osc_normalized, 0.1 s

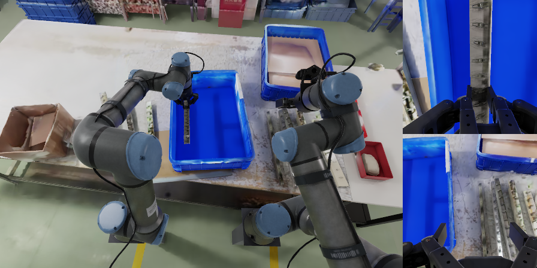R 374 -370 434, 49 0 -87, 0 -100 0, 88. L 561 57 181, 0 0 -100, 6 -100 0, 23. Camera -125 -50 1085, 50 2 -87, 2 -100 -1

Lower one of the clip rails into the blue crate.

[0.000, 0.000, 0.000, 0.000, 0.000, 0.000, -1.00, 0.005, -0.007, -0.109, 0.000, 0.000, 0.000, 0.99]
